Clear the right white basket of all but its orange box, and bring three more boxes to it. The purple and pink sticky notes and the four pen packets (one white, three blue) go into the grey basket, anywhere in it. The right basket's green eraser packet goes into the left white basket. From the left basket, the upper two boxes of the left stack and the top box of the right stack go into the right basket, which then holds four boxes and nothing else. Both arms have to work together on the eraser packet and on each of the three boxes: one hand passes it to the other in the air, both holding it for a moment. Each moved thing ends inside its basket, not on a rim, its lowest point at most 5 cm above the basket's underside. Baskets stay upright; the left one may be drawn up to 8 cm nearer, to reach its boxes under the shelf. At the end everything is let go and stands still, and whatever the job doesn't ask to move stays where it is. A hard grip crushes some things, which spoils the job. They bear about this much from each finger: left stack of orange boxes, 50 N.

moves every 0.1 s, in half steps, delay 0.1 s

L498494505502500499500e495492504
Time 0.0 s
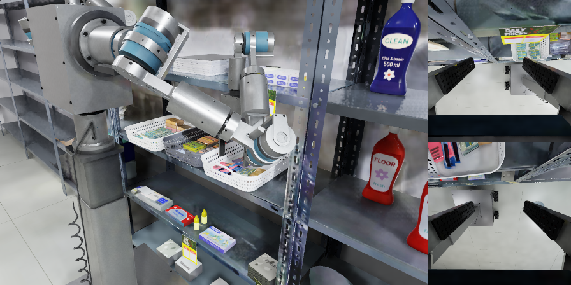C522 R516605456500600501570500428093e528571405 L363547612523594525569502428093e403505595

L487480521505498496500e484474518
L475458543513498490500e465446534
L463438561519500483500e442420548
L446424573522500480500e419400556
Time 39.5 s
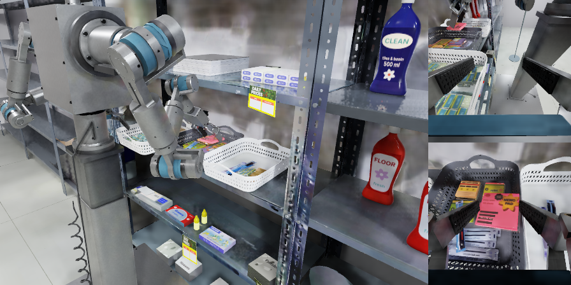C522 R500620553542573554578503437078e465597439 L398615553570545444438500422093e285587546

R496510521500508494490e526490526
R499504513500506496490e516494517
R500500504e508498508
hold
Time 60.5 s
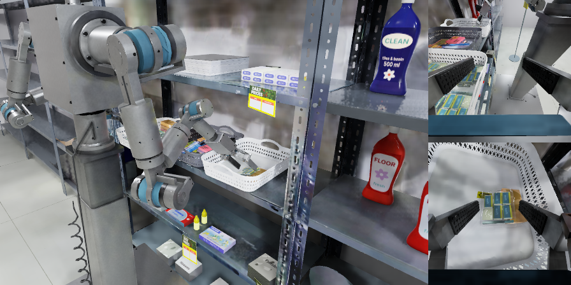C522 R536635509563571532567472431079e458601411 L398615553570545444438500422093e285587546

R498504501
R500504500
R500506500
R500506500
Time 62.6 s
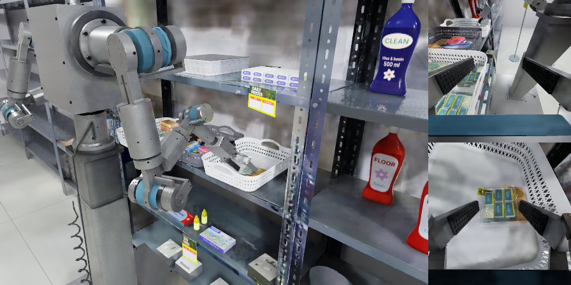C522 R536637509563570534568473432076e457601408 L398615553570545444438500422093e285587546

R500500500500500500477
R501502497500500500491
R501502497498500501491
R499502498498500501491
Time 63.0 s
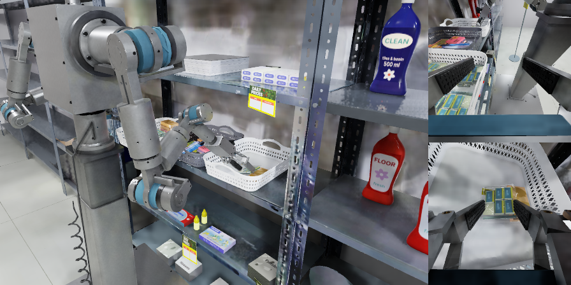C522 R535637510562570535568473432058e457601409 L398615553570545444438500422093e285587546

hold
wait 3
R500476500
R500452500
R500432500
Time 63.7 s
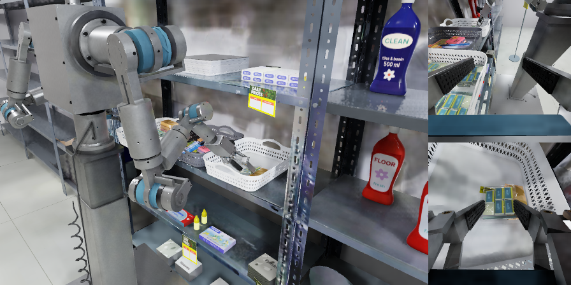C522 R535635508562571533568472433058e457601410 L398615553570545444438500422093e285587546

R500412504
R502422504
R501436502
R501466502
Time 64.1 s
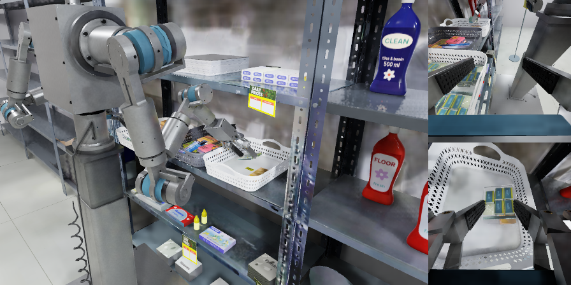C522 R535619508562571533568472433058e459601418 L398615553570545444438500422093e285587546

R501488502
hold
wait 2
R499498507499496498490e501500497
R492496523500488496490e507500495
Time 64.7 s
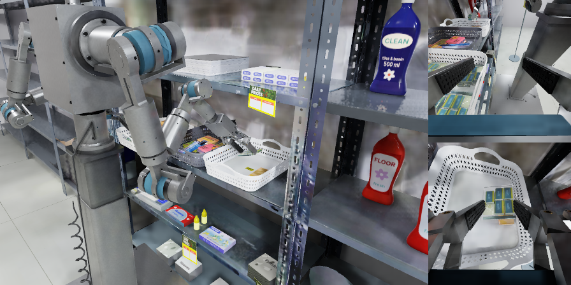C522 R535617509562571533568472433058e460601420 L398615553570545444438500422093e285587546

R486492543499476492490e516502491
R478490561495464489490e525502492
R468486579496456486490e533502490
R455484589497448484490e538500486
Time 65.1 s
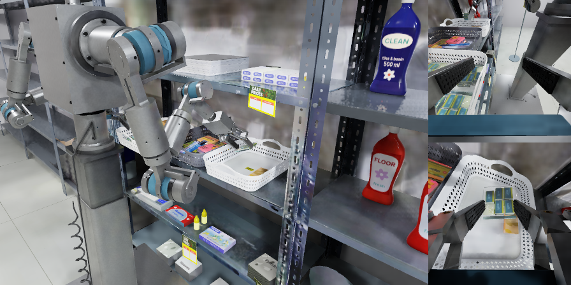C522 R531615519558568545579466449058e464601419 L398615553570545444438500422093e285587546

R442484594496442480490e542500482
R427486594497436477490e548498480
R416486590501434476490e550496475
R408488580501434476490e554494475
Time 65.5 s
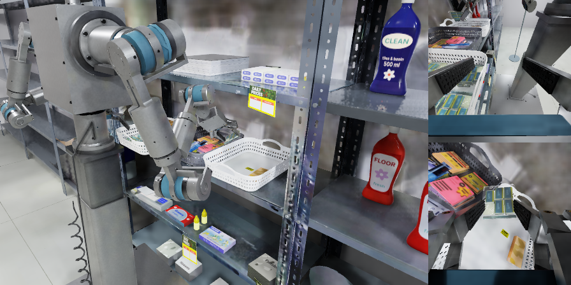C522 R517611539543561567587451488058e473601415 L398615553570545444438500422093e285587546

R401488568502434473490e557492476
R398488556504436474490e557488471
R400490540508438477490e557486471
R408488528510444478490e556484468
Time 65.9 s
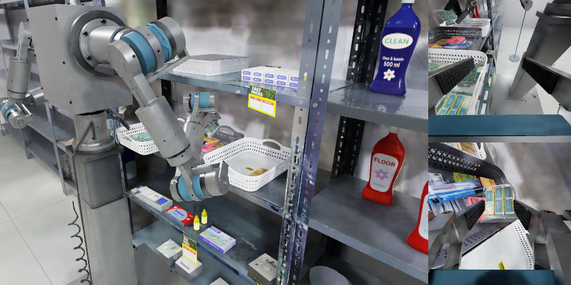C522 R496609553517553583571435527058e484599410 L398615553570545444438500422093e285587546

R418486517511450480490e553482471
R430484508514454481490e551480472
R445482499515462485490e548478469
R461482495514470487490e545478472
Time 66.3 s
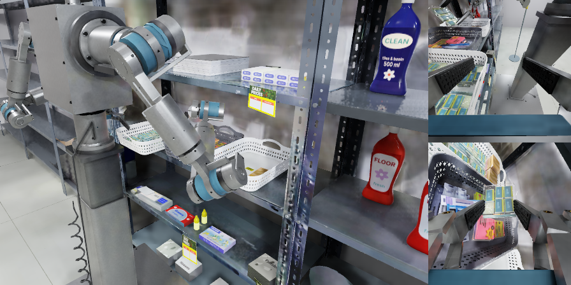C522 R479606557493544589546422543058e495595404 L398615553570545444438500422093e285587546

R476482495514474487490e542478476
R489482494513480490490e536478476
R497482493512486493490e530480479
R502484495510490493490e525484481
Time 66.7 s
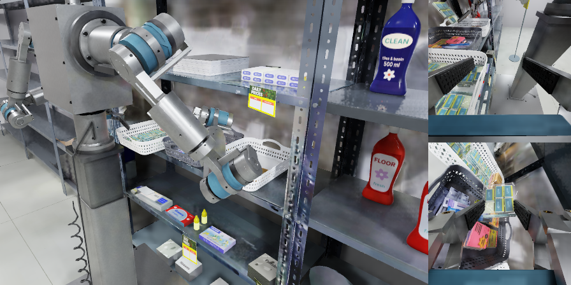C522 R474602555480536591530414541058e503591399 L398615553570545444438500422093e285587546

R507486495509494496490e520486485
R509490496506496498490e515490489
R506496498e508494494
Re504498498
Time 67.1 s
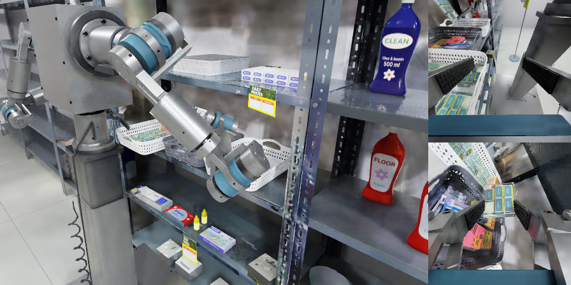C522 R475600554477532592526411538058e507588396 L398615553570545444438500422093e285587546

hold
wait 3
L505502502e502500506
L518506507503498503500e504502516
L536510513504496505500e507502527
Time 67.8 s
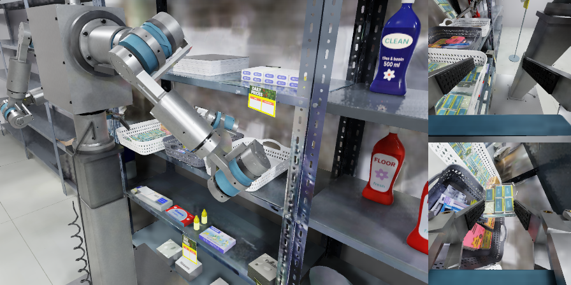C522 R475600554477532592525411538058e507588396 L399615553570545444438500422093e285587548

L555512522505494507500e512504543
L569514530508490508500e514504555
L580512531511488506500e517500560
L590508529512488503500e520498568
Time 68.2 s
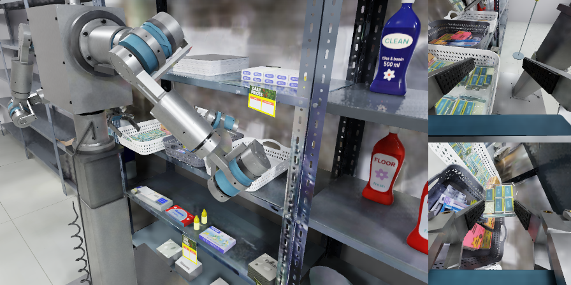C522 R475600554477532592525411538058e507588396 L411618557570551451443499418093e287587557

L596502527513486501500e523494575
L597492520512486497500e524490577
L598484511510488493500e526486578
L593478500511490491500e528482577
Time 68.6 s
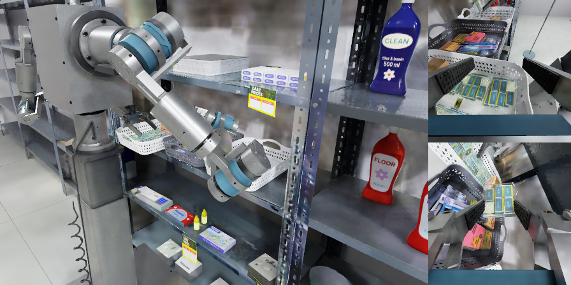C522 R475600554477532592525411538058e507588396 L431618562575554462452505412093e292586572

L583472487510494487500e527478573
L571468472505498485500e524474568
L559466460502500484500e522472562
L544466451499502483500e519472555
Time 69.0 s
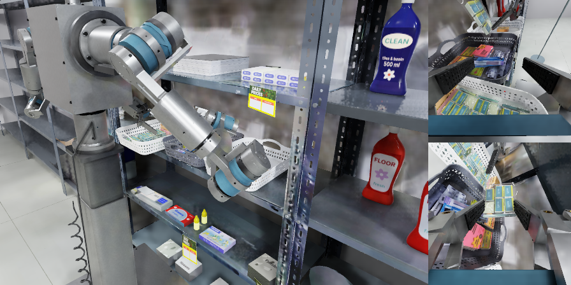C522 R475600554477532592525411538058e507588396 L448612557581549468457512411093e298581587

L529470444496506484500e517472549
L518474445495508487500e514474544
L508478447493508490500e513476536
L500484454494506492500e509480527
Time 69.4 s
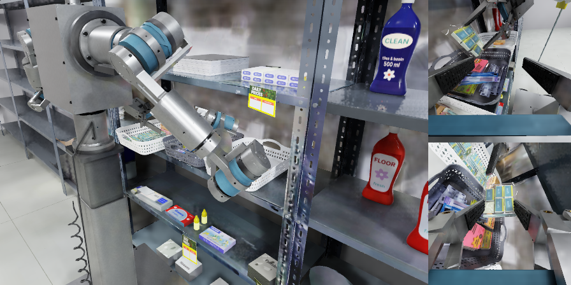C522 R475600554477532592525411538058e507588396 L454606546584539463455513412093e301576596

L497490467496506495500e506486519
L498494479e505492511
L500496494e502496504
hold
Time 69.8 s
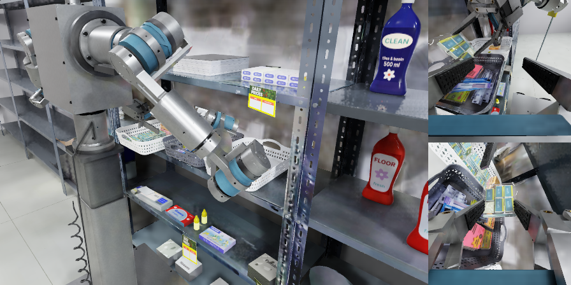C522 R475600554477532592525411538058e507588396 L453605540584536459453512413093e302573600

hold
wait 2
L501502497501500497500e498502496
L501504497506500498500e499506492
L503508497512502497500e501512487
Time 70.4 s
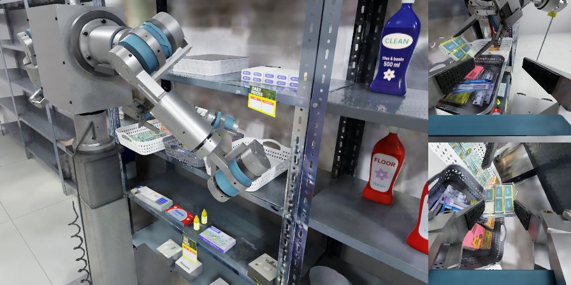C522 R475600554477532592525411538058e507588396 L454604540584535460453514413093e302574600

L507510495517502495500e503518481
L507512497523502493500e501522476
L510514498528502490500e500524470
L511512500530500489500e500526465
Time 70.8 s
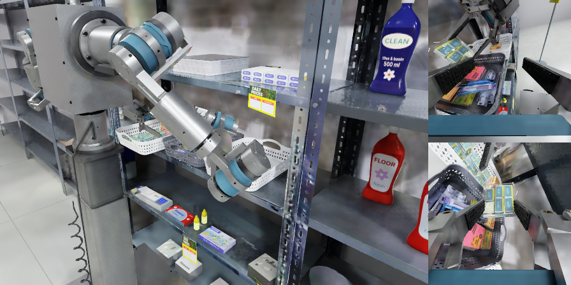C522 R475600554477532592525411538058e507588396 L455607539585537463452528417093e303577595

L512508503532498489500e501528461
L515504509535496490500e500530454
L516500513537496489500e503530451
L517496519538494488500e500528448
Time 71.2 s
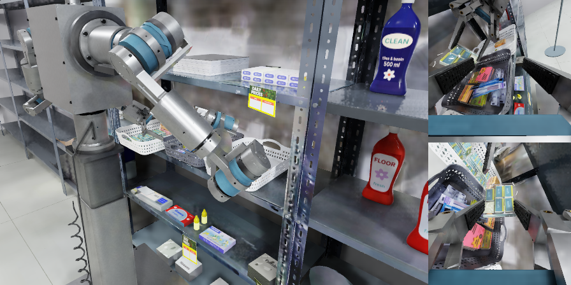C522 R475600554477532592525411538058e507588396 L458608540589537474457552426093e303583587

L515492524539490490500e499526446
L512486528537490491500e499524446
L509482531535488490500e497520447
L507478532531486491500e495518448
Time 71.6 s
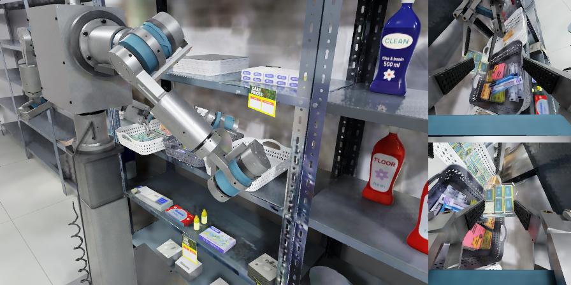C522 R475600554477532592525411538058e507588396 L461606546593535491466574442093e303588576

L502476532530488494500e499516451
L501476532526488495500e497512456
L499478529522488495500e497508462
L498480525520490496500e498506468
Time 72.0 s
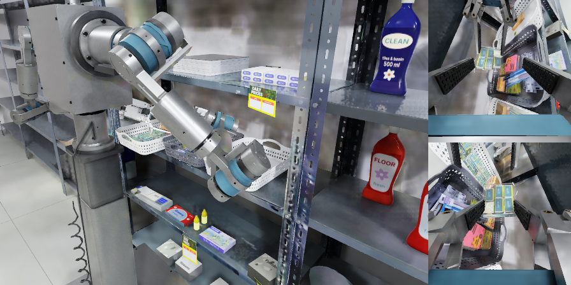C522 R475600554477532592525411538058e507588396 L462601552595531506475586456093e302591567

L497486519514492498500e499504477
L498492510506496500500e498502486
L499498503e498500494
hold
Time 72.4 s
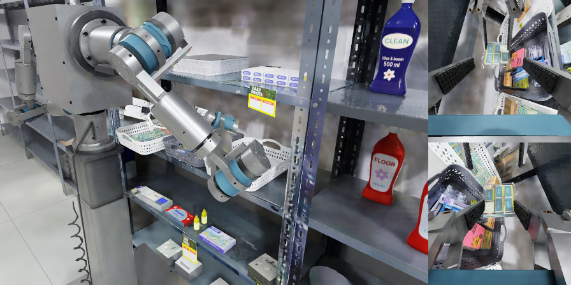C522 R475600554477532592525411538058e507588396 L461598556595529513478590463093e302592562

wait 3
L520506507e519508499
L560512514e559520501
L569510514e569522504
L538502508e536510502
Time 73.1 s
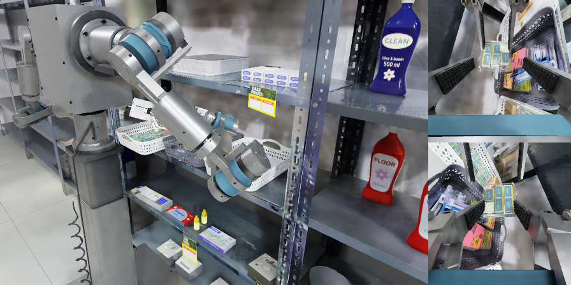C522 R475600554477532592525411538058e507588396 L468600557595529513477590463093e307594562

L510498502
hold
hold
hold
L500500500502500499460
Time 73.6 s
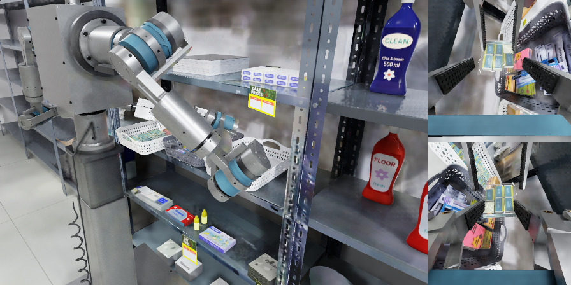C522 R475600554477532592525411538058e507588396 L471600558595529513478590463093e312595562

L500500500502500499460
L500500500500500500465
L500500500500500500484
L500500500500500500490
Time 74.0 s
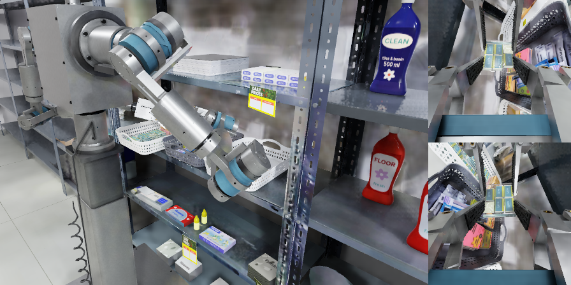C522 R475600554477532592526411538058e507588396 L471600558595529513478590463058e312595562

L500500500500500500490
L500500500500500500490
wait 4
R501500502502500499523
R500500500502500499523
R500500500500500500518
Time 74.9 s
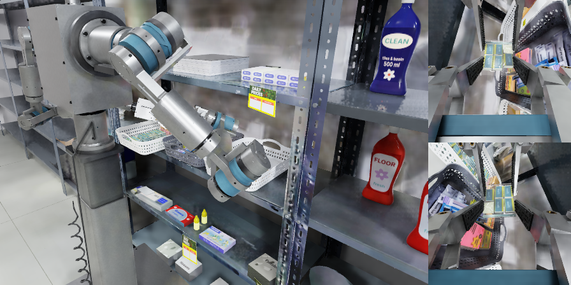C522 R475600555477532592526411537069e507588396 L471600558595529513478590463058e312595562

hold
hold
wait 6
R506500493e500498494
R522504480e503492477
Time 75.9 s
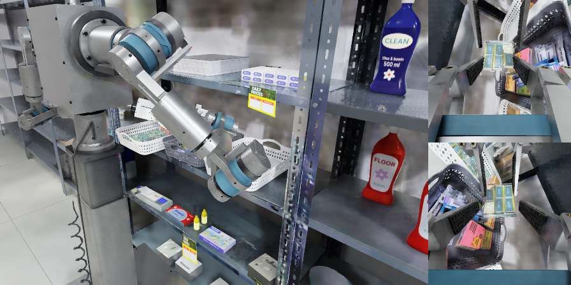C522 R475600554477532592525411538079e507587395 L471600558595529513478590463058e312595562

R543508462496500502500e507484460
R559506449e508478447
R566500442e507472440
R568494441e507468439
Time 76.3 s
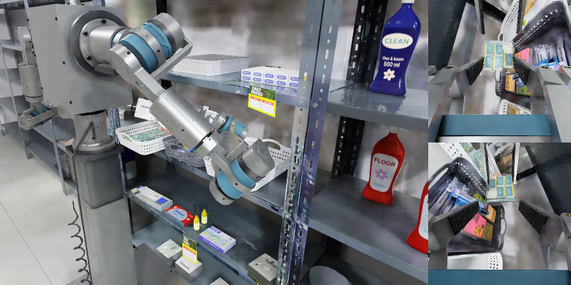C522 R484600546477533591525411538079e509584387 L471600558595529513478590463058e312595562

R564488445e507468445
R551484457e505472456
R532488473503500501500e504482472
R513496490e501492487
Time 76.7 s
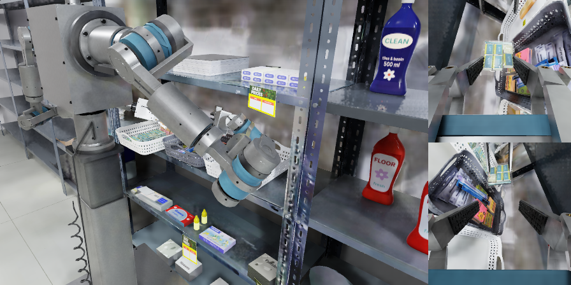C522 R496597536477533592525411538079e510578377 L471600558595529513478590463058e312595562

hold
hold
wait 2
L500500504497498499490e500500494
L497500514488490498490e499502481
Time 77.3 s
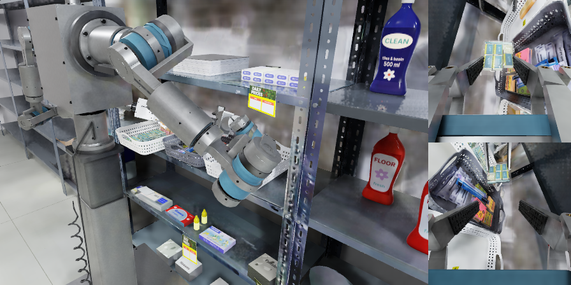C522 R497597536477532592525411537079e510577376 L471600558595529513478590463058e312595561

L491500525478482499490e499504466
L486502539468474496490e497506451
L478506551459466496490e493504438
L467514560455460495490e494502424
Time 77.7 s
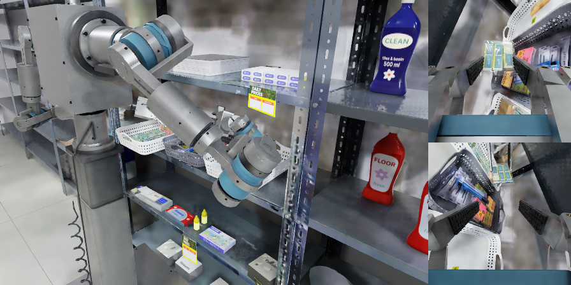C522 R497597536477532592525411537079e510577376 L469600565593530522487581443058e311596553

L455524569449452493490e493498416
L442536572445448493490e492492410
L427548574445444493490e493486405
L411560572445440493490e494480403
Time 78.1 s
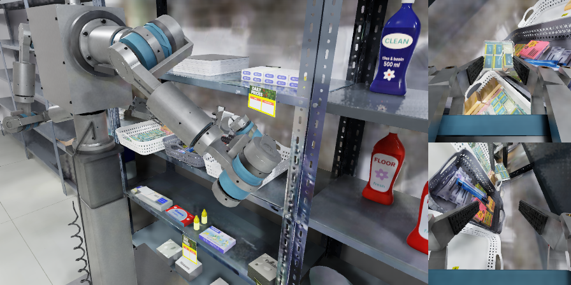C522 R497597536477532592525411537079e510577376 L459606580583538541517553417058e310595536

L397568565447438492490e494474403
L388572554451438492490e496470408
L383574541456440495490e497468416
L384570529462444497490e500466424
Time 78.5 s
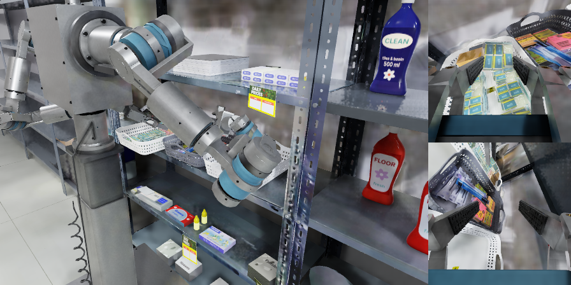C522 R497597536477532592525411537079e510577376 L437620593562553558558518421058e309590517

L391562520469452498490e502468434
L407550511476460499490e502472447
L430538504483470501490e502478462
L459522500491482499490e501486478
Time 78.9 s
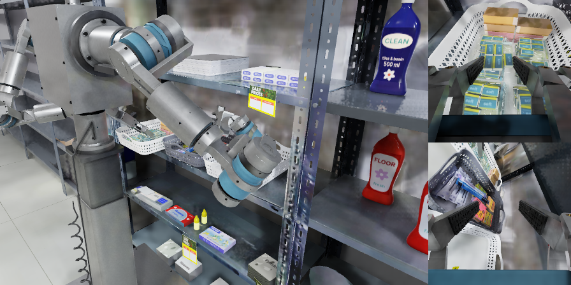C522 R497597536477532592525411537079e510577376 L416632598543565563582502442058e309584505

L484508498497492499490e499494492
L497502499
hold
hold
